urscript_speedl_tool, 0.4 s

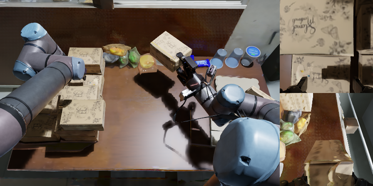R 162 730 568, -51 -5 86, 4 -100 -3, 73. L -287 845 537, 24 97 0, -97 24 0, 87. Camera 947, 1 87 49, 100 -1 0

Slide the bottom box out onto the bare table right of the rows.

speedl(in_tool([0.000, 0.000, 0.000, 0.00, 0.00, 0.00]), a=5) # right
rq_move(44) # right
speedl(in_tool([-0.002, 0.008, 0.043, 0.00, 0.00, 0.00]), a=5) # left
rq_move(0) # left
